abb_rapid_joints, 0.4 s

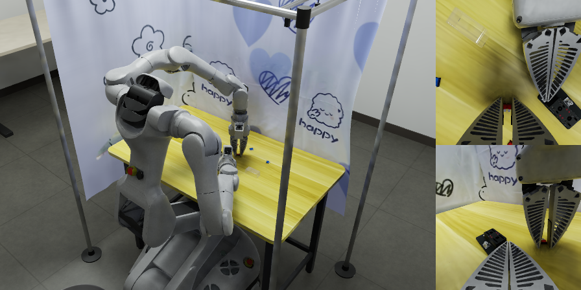R joints -89 -24 -25 -118 15 -21 10, 468 67 20, 68 65 -34, 66 -75 -10, 0. L joints -31 8 134 -71 -27 -3 -56, 530 22 16, 0 1 -100, -59 81 1, 17. Camera -849 -995 1239, 63 53 -56, 64 -77 0
T_ROB_R: MoveAbsJ [-88.6,-24.4,-25.3,-118.3,14.8,-21.1,9.5], vmax, fine, tool0;
T_ROB_R: g_MoveTo 0.0;
T_ROB_L: MoveAbsJ [-31.4,7.5,134.0,-70.7,-26.8,-3.4,-56.0], vmax, fine, tool0;
T_ROB_L: g_MoveTo 16.7;

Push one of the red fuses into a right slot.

T_ROB_L: MoveAbsJ [-35.6,10.1,134.3,-79.6,-27.6,3.1,-52.2], vmax, fine, tool0;
T_ROB_L: g_MoveTo 12.5;
